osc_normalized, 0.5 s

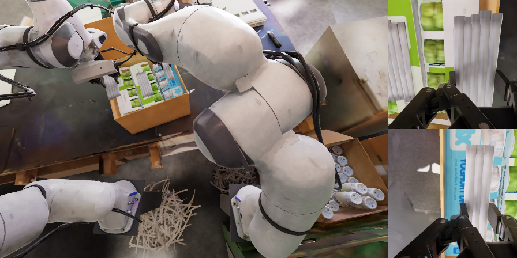R 563 101 244, -1 0 -100, -42 91 0, 31. L 460 331 248, 0 3 -100, -40 91 3, 52. Camera 43 -70 825, 35 5 -94, 4 -100 -4

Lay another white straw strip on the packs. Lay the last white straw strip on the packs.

[-0.020, 0.041, -0.336, 0.000, 0.000, 0.000, 0.57, 0.020, -0.044, -0.334, 0.005, 0.002, 0.007, 0.12]
